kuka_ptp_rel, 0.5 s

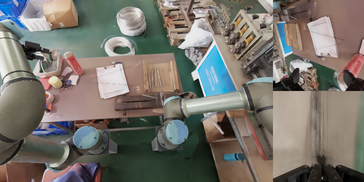R joints -8 -38 77 -129 -86 -100, 54 -990 -83, 7 1 -100, -5 100 0, 1. L joints 124 -87 88 -80 -135 39, 427 459 381, 26 -66 -70, 11 74 -66, 88. Camera -118 -20 935, 46 -2 -89, -6 -100 0

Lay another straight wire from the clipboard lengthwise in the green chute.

R: PTP_REL {A1 -0.09, A2 -0.25, A3 0.14, A4 0.22, A5 0.25, A6 0.17}
R: GRIP(16.3)
